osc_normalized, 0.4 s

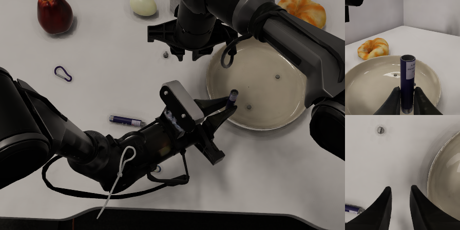R 384 5 114, 14 10 -99, 9 -99 -9, 18. L 283 -65 108, 59 -78 -21, -80 -60 -1, 11. Camera -9 -8 715, 41 5 -91, 7 -100 -2

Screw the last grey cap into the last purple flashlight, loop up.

[0.174, 0.154, -0.186, 0.105, -0.008, -0.380, 0.64, 0.000, 0.000, 0.000, 0.000, 0.000, 0.000, 1.00]
